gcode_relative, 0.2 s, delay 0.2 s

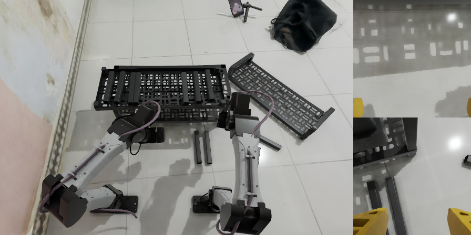R 281 -264 242, 52 -14 -84, -23 -97 2, 49. L 252 64 168, 39 -19 -90, -5 -98 19, 84. Camera -117 -35 940, 51 -1 -86, 0 -100 2

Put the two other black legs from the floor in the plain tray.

T1 G91 G1 X-7.2 Y-11.8 Z-10.5 A0.0 B0.3 C-0.9 S52.4
T2 G91 G1 X0.3 Y-17.1 Z-3.8 A0.4 B-0.2 C0.4 S91.5
